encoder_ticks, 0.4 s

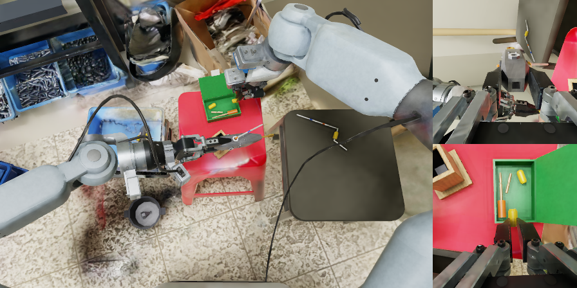R joints 59 67 -103 78 61 -13 -59, 545 -48 488, 0 31 -95, 96 25 9, 9. L joints 141 19 -90 -122 16 -24 -7, 390 -9 567, 22 -95 -21, -5 21 -98, 29. Camera 154 3 1285, 31 1 -95, 0 -100 -1
2716,2816,871,2932,2739,1903,1373,9,3652,2265,1022,661,2232,1779,1966,29

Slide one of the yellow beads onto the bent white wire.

2722,2746,899,2819,2732,2123,1120,0,3652,2265,1022,661,2232,1779,1966,0
